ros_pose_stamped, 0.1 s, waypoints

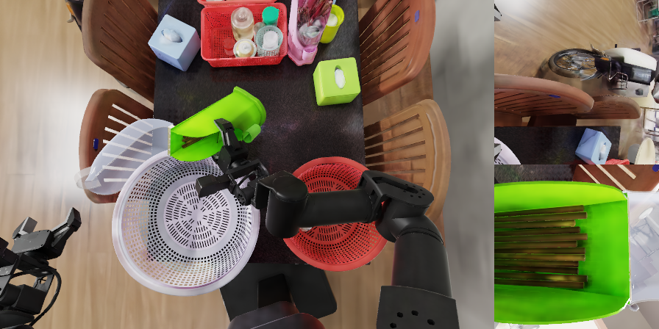R 486 -43 259, 92 27 -30, 39 -46 80, 94. L 422 397 308, 80 -11 -59, -13 -99 1, 107. Camera 288 -104 937, 12 1 -99, -34 -94 -5
right_pose: {position: {x: 0.4858, y: -0.0425, z: 0.2594}, orientation: {x: 0.649, y: 0.478, z: 0.556, w: 0.203}}
right_gripper: {position: 0.0942}
left_pose: {position: {x: 0.4217, y: 0.3975, z: 0.3078}, orientation: {x: 0.889, y: -0.057, z: 0.454, w: 0.036}}
left_gripper: {position: 0.1066}

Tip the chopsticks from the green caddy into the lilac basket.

right_pose: {position: {x: 0.4649, y: 0.0132, z: 0.2566}, orientation: {x: 0.453, y: 0.673, z: 0.538, w: 0.229}}
right_gripper: {position: 0.0817}
left_pose: {position: {x: 0.4214, y: 0.3977, z: 0.3074}, orientation: {x: 0.889, y: -0.057, z: 0.454, w: 0.036}}
